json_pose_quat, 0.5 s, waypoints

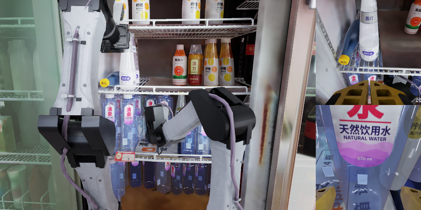R 422 21 353, 97 -14 -20, -13 -99 5, 70. L 206 151 668, 94 4 -34, 4 -100 0, 0. Camera -432 -16 651, 97 7 -22, 8 -100 0
{"right": {"position": [0.422, 0.021, 0.353], "rotation": [0.062, 0.774, -0.034, 0.629], "gripper": 0.070}, "left": {"position": [0.206, 0.151, 0.668], "rotation": [0.011, -0.817, -0.015, -0.576], "gripper": 0.000}}

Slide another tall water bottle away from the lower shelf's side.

{"right": {"position": [0.349, 0.049, 0.355], "rotation": [0.029, 0.765, -0.010, 0.644]}, "left": {"position": [0.206, 0.152, 0.668], "rotation": [0.012, -0.818, -0.016, -0.575]}}
